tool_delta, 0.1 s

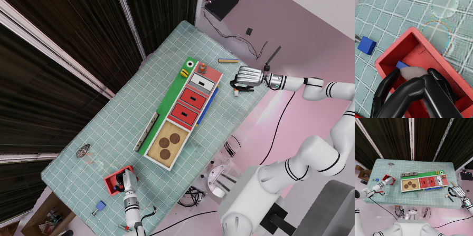R 260 956 290, -43 80 -42, -89 -29 34, 0, tips -17 96 110, -40 97 142, -31 77 82, -45 76 74, -65 69 67. L -303 1069 -154, -55 81 -21, 18 36 91, 41, tips 22 92 123, 46 124 145, 39 79 96, 49 70 65, 58 73 48. Camera 1123, -1 99 15, 100 1 0

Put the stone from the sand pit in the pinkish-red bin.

R500500500t500500500i500500500 L500500500500500500518t501498502i500506501r500500500
